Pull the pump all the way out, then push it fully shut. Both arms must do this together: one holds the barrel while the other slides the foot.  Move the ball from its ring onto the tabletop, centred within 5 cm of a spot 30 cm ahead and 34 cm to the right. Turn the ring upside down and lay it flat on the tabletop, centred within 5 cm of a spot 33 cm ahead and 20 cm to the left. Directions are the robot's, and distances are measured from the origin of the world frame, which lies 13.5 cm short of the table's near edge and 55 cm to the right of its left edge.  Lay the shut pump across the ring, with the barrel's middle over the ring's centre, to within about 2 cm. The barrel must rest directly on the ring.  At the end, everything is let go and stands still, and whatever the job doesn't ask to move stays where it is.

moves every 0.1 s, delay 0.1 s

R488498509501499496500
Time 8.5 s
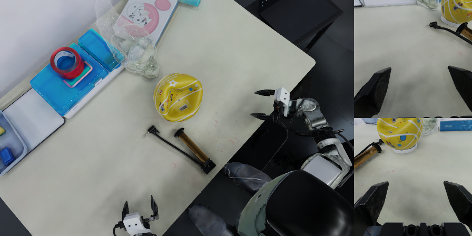C573 R564723336410536524528507596082e611694282 L466730256486540591597485521081e513699198

R476496517501498493500
R468495522501498490500
R468497521501498489500
R469498521501498488500
R478499515500499491500
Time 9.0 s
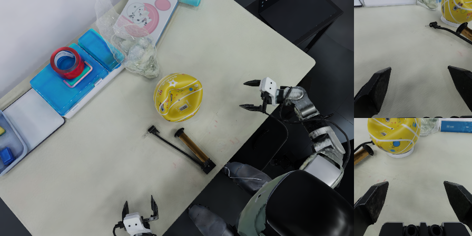C573 R552721344413544522525502597082e607693291 L466730256486540591597485521081e513699198

R478498513500499491500
R473495512501499491500
R466490515502498489500
R477495510501499491500
R477494506501499491500
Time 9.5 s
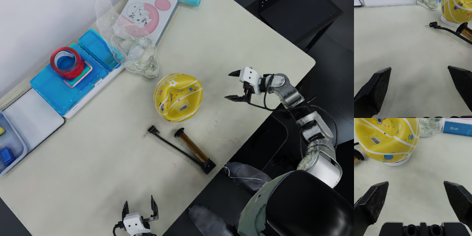C573 R539717351419554520522497597082e599690301 L466730256486540591597485521081e513699198

R473490503501499492500
R465482502503498491500
R476487501503498493500
R470483497503498491500
R458475493504498490500
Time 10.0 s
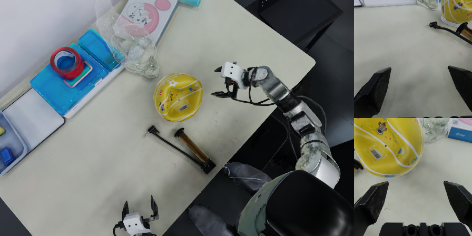C573 R527712351425563519519493598082e589685308 L466730256486540591597485521081e513699198

R456472492504498490500
R466481492503498491500
R484491497502500494500
R493496501502501497500
R498497502
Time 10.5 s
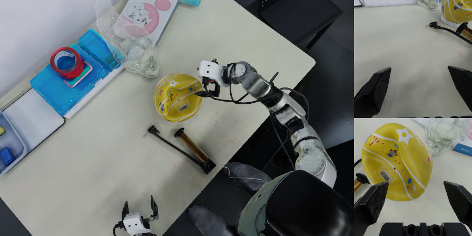C573 R513704348431570518514489598082e577679312 L466730256486540591597485521081e513699198

R497494502
R497494502
R496493502
R496493502
R496493502
R496493502
R496493502
R496493502
R496493502
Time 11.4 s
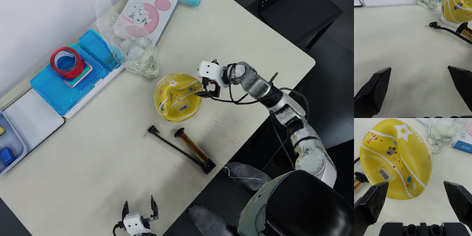C573 R513705348432571518515489598082e577679312 L466730256486540591597485521081e513699198

R497494501
R498497501
hold
R499498500
R499498500
R499498500
R499498500
R499498500
R499498500
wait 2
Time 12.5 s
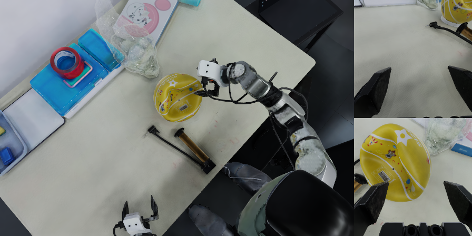C573 R512704349432570519515487598082e576679313 L466730256486540591597485521081e513699198

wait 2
R494507501500501499500
R489513503500502498500
R486517505
R488518506
R488518506
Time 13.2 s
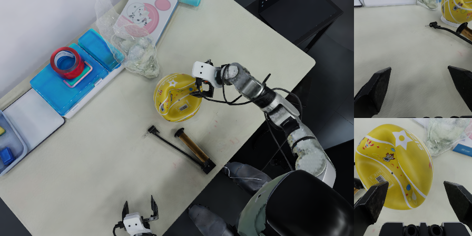C573 R508707349433571520516487598082e572679312 L466730256486540591597485521081e513699198

R488517506
R488516505
R488515505
R493510503
R498506502
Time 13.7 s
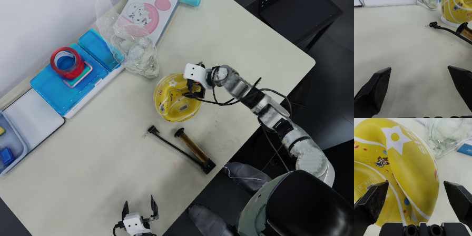C573 R503713351433571521517487598082e565679311 L466730256486540591597485521081e513699198

R500503500
R500502500
R500501499500499499460
R499501499500499499460
R499501498500499500460
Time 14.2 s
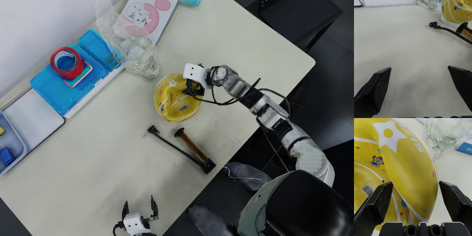C573 R503714352433571522517487598064e564679310 L466730256486540591597485521081e513699198

R499500498500499500460
R499500498500499500460
R499501498500499500460
R509500494
R519500490
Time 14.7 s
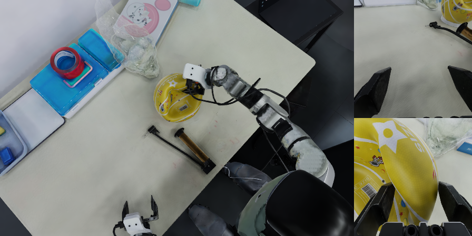C573 R503714352433571522517486598060e566679311 L466730256486540591597485521081e513699198

R521487489
R518474491
R520462499499502501490
R523456505500503503490
R530472510500505503490
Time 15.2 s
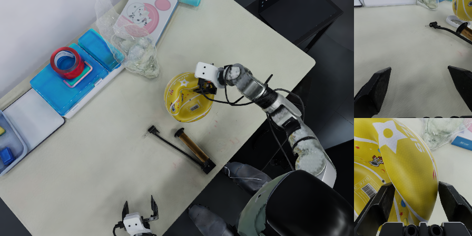C573 R514707351436573523519486597060e575680312 L466730256486540591597485521081e513699198

R533487511499506503490
R535497512499506503490
R522494509500504503490
R522493511501503503490
R526494512501504504490
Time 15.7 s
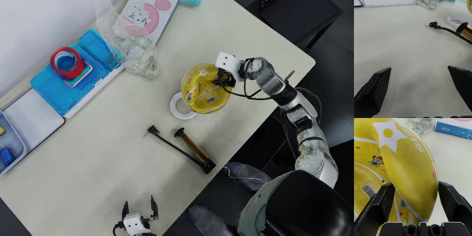C573 R528704356438573529529487595060e585679312 L466730256486540591597485521081e513699198

R536497516501506503490
R523494512502504503490
R521492512502504504490
R528495514501505503490
R538498517501507502490
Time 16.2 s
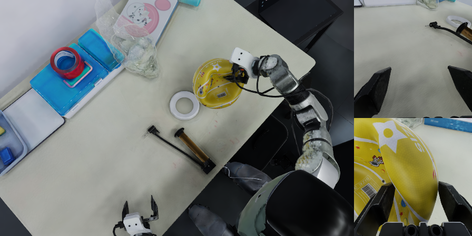C573 R542705361440573534537487592060e593679310 L466730256486540591597485521081e513699198

R526495513502505502490
R524495512502504503490
R528496514501505503490
R534499516501506502490
R525497513501504502490
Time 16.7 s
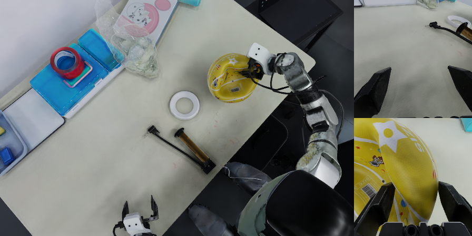C573 R554706366443572539545488589060e599679308 L466730256486540591597485521081e513699198

R517502509502502502490
R513506507
R512509506502502501490
R509507505
R507505504
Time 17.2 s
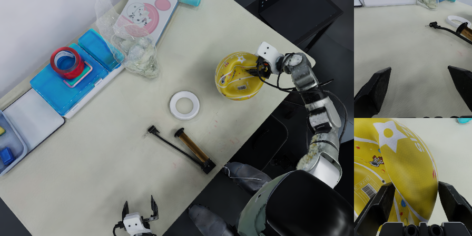C573 R561710368443572541548488587060e601679307 L466730256486540591597485521081e513699198

R506504504
R505504504
R505505503
R505505503
R504504502
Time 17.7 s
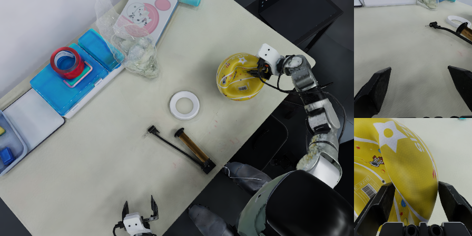C573 R563713369443571542549488586060e601681306 L466730256486540591597485521081e513699198

R504501502
R502499501
R502499501
R502499501
R503499501
R502499501
R502499501
R503499501
R503499501
R502499501
R503499501
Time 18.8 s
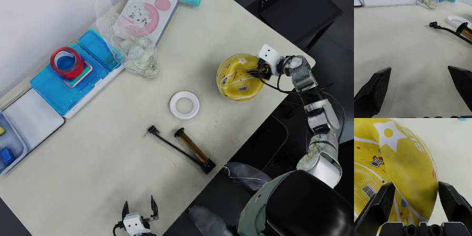C573 R563714369443571542548488587060e600681306 L466730256486540591597485521081e513699198

R503499501
R502499501
R503499501500501500523
R503499501500501499523
R503499500500500499518
R503500500
R504501500
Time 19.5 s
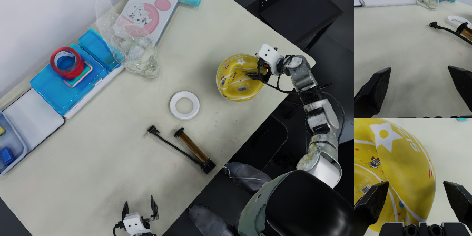C573 R562714370443570542549487586081e600681306 L466730256486540591597485521081e513699198

R504501500
R504501500
R512492494
R520483488
R513469482500498502500
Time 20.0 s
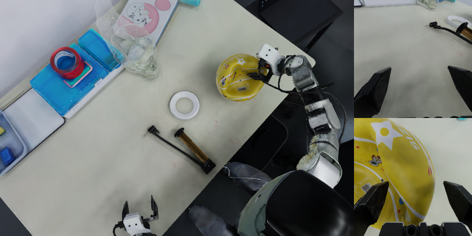C573 R565713369444571542548487587081e601680306 L466730256486540591597485521081e513699198

R498459479500495504500
R481463483500492505494
R471473488500491505494
R466481492499491505500
R479492494498494501500
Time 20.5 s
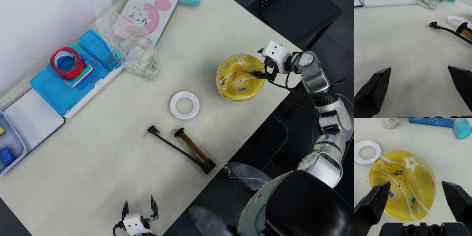C573 R557697362434565537539488591076e605676306 L466730256486540591597485521081e513699198

R480495493498494500495
R475495492498492501495
R467491491498491502500
R479497493497494501500
R480505490496494499494
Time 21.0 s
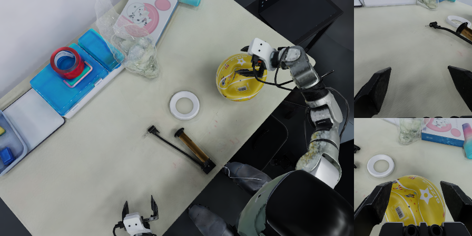C573 R545692360428563530529488595071e599675310 L466730256486540591597485521081e513699198

R475509486497492499494
R466508483497490499500
R480508489498494498500
R484515488498495496500
R483523484497494495500
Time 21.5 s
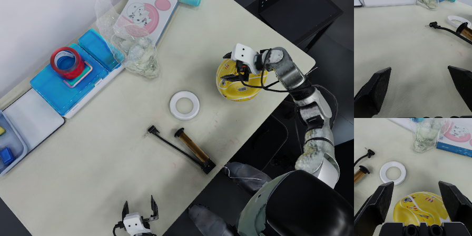C573 R532694354426564519517492598066e592676312 L466730256486540591597485521081e513699198

R476525479497492495500
R485517487499495496500
R489520487499496496492
R488525484498495495492
R484531478497493494500
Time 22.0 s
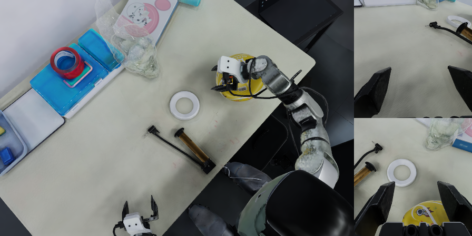C573 R524702347427568510508494599060e588678312 L466730256486540591597485521081e513699198

R490522486499496495500
R491522487499496496500
R488526484499495495500
R483531479498494494500
R490522488499496495500
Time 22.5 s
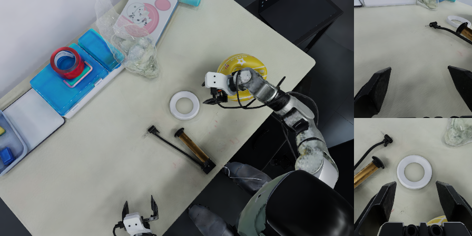C573 R518713339432573502499496600058e583682311 L466730256486540591597485521081e513699198

R492521488499496496494
R491522487499496496494
R488523485498495496500
R491520488499496496500
R494517491499497496500
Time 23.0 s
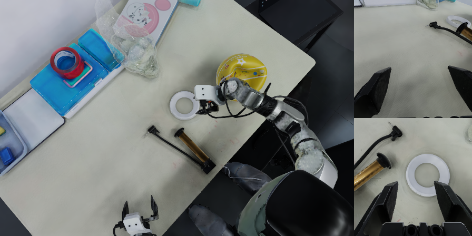C573 R512722332436577495492499600053e578685309 L466730256486540591597485521081e513699198

R495514492499498497500
R496511494499498498500
R497510494
R497508495499498498500
R496508495
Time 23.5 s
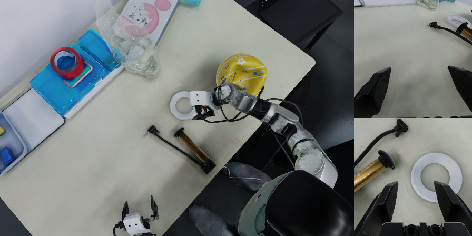C573 R510727329439579493488500599053e574686308 L466730256486540591597485521081e513699198

R497508495
R497509494499498498500
R499506496
R500505498
R501502498
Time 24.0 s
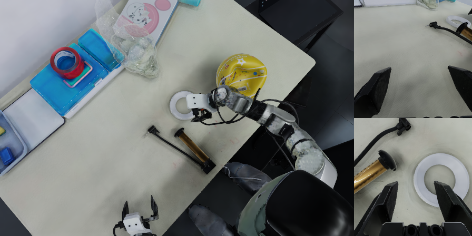C573 R508729328441580491487501599053e572687308 L466730256486540591597485521081e513699198

R501502499
R500501498
R500501498
R500501498
R500501498
R500501498
R500501498
R500501498
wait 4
R495504501500505500500
R490507503500511500500
R486510506500518500500
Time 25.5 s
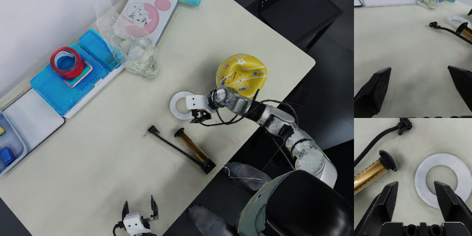C573 R507730327441580492488501599053e571687307 L466730256486540591597485521081e513699198

R484511509501522500500
R488514509501518500500
R493517508500514499500
R498518507501508499500
R499517504501503499500
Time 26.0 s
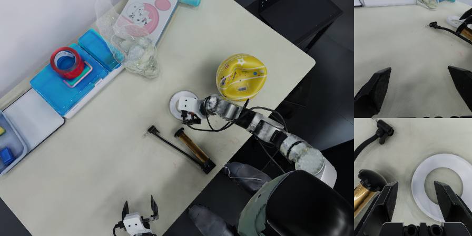C573 R501737329441580506512502599053e565690303 L466730256486540591597485521081e513699198

R500516504
R500516502
R500511501
R503509499
R506509498
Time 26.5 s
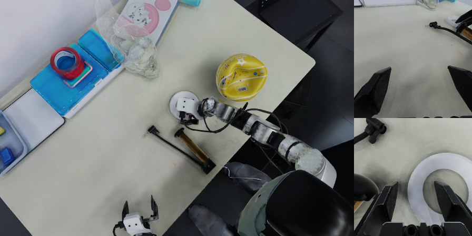C573 R499741330439579508513500599053e562690301 L466730256486540591597485521081e513699198

R506508498
R506508497499501497500
R507508497499501497500
R507508497499501497460
R507508497499500497460
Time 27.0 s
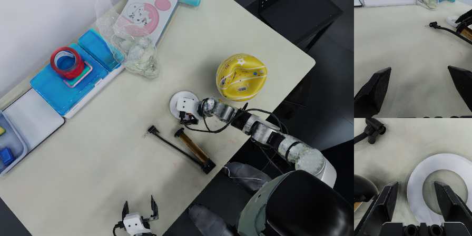C573 R499741330439579509514500599046e562690301 L466730256486540591597485521081e513699198

R506509496498500497462
R506509496498500497477
R506508496498500497477
R506508496498500497477
R505494495498500497490
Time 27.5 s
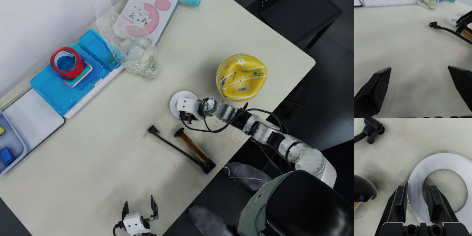C573 R499741331439578509514500599024e562690302 L466730256486540591597485521081e513699198

R504479494498500498490
R501468491493499504490
R495461490488499510490
R496468489483499513490
R497475489482499515490
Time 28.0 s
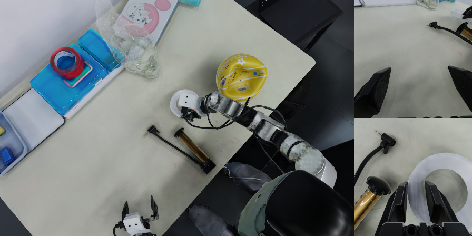C573 R500731329435576502514510599024e565690303 L466730256486540591597485521081e513699198

R497477491482499516490
R495476492482500516490
R495476493482500516490
R497478493481500516490
R498478493482499516490
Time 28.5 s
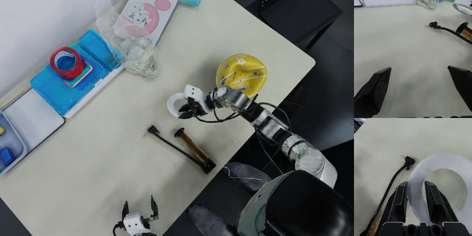C573 R498721325420557483508538592024e568690304 L466730256486540591597485521081e513699198

R498477493482500516490
R498477493482500516490
R498477493481500517490
R497477492481499517490 L502495509503500497500
R498477493481499516490 L505491517506501493500
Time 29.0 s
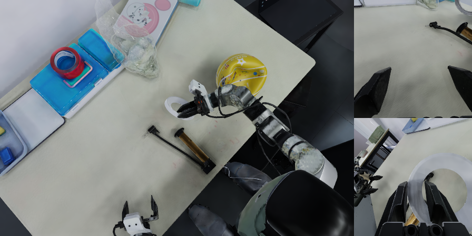C573 R497712322409531471496562579024e569691304 L466730256486540591596484521081e513699198

R498478494482499515490 L508484528510501489493
R498478494483499515490 L511482534511502486493
R498483495488500512490 L509486527509502489500
R499482495488500512490 L509486528509502489495
R499481495487500513490 L511484531510502488495
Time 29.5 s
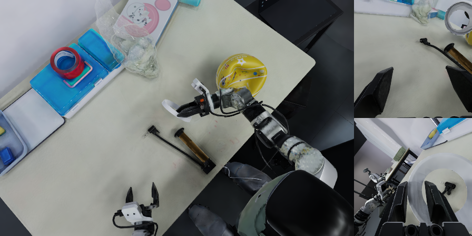C573 R496704320406504467482576562024e568692302 L469724267493529595593468517074e512700203

R499485495489499510490 L510486527508502489500
R500485495488499510490 L510486527509502489494
R500483495486499512490 L511483532510502488495
R499485495488499511490 L509485528509502490500
R500486496487499510490 L509486527508502489495
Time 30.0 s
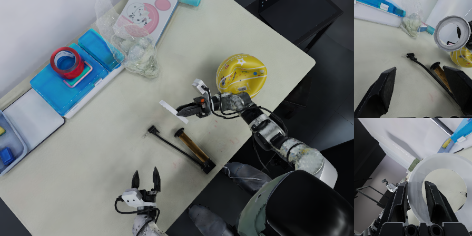C573 R495697318407483468468582549024e566693301 L472717279498516599587451510066e511702210

R500483495486499512490 L511484531510502487495
R500484495488499511490 L510486528509502489500
R500484495488499511490 L510486528509503489494
R500484495487499511490 L510484531510503489495
R500486495488499510490 L510485528509503490500
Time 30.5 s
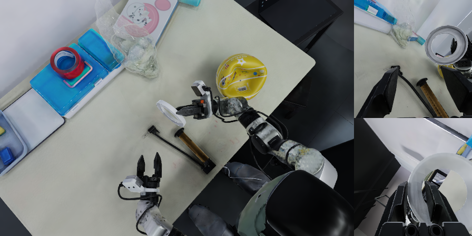C573 R495690316411463473455583534024e564694298 L475711291501503600578437501059e511703217

R501488496489499509490 L510488524507502491495
R501489496490499508490 L509488522507502492495
R500489496491499508490 L509487522507503492500
R500491496493499507490 L507488519506502494500
R500492497494499505490 L506491515505502495500
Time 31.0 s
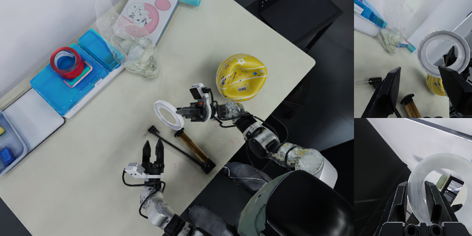C573 R494686315417449479445581522024e562696295 L478706300502492600568427493053e511703225

R500493497495499504490 L506492513504502496500
R500494497496499504490 L505491512504502497500
R501495496496499504490 L506490512504502497500
R500496496496499504490 L506491512504502498500
R500495496496499504490 L506491512504502498500
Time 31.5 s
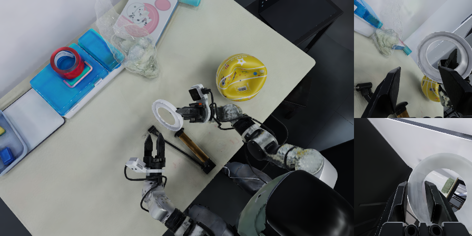C573 R494683315420443483441579517024e561696294 L479704304502488599564424489053e511703229

R500495497497499503490 L506492511504502498500
R500496497 L506492508503502499500
R500498497 L505493506
R500499497 L505493505
R500499497 L505493505
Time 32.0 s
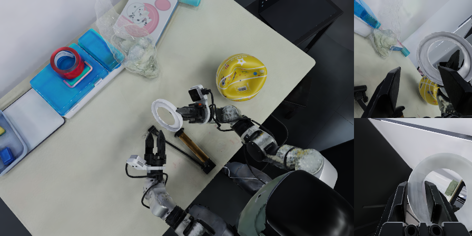C573 R494682315421440485438577515024e561696293 L480704306502486599562422488053e512702230

R500500497 L505493505
R500500497 L505494505
R500500497 L505494505
R500499496 L505495504
R500499496 L504496504
R500499497 L504496504
R500499497 L504496504
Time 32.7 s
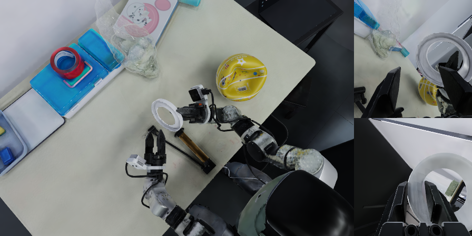C573 R494682315422440486438577515024e561696293 L480703306502485599562422487053e511702231

R500500497 L505497504
R500500497 L504497503
R499500497 L504497503
R499500497 L504497503
R500500497 L504496503
R500500497 L504497503
R500500497 L504497503
R500500497 L504497503
R499500497 L505495512
R499500497 L506493519502502500500
R500500497 L505494518
R500499497 L505498516
R500499497 L506497515
